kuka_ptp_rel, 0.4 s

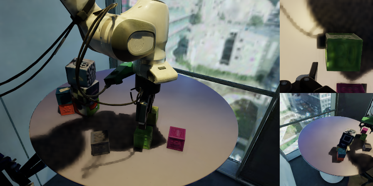R joints -24 23 5 -123 -5 143 57, 538 -182 91, -2 0 -100, 95 33 -2, 88. Camera 162 -406 439, 73 48 -49, 56 -83 3

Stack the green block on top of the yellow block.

PTP_REL {A1 0.28, A2 0.21, A3 -0.21, A4 0.61, A5 0.14, A6 -0.81, A7 0.00}
GRIP(87.9)
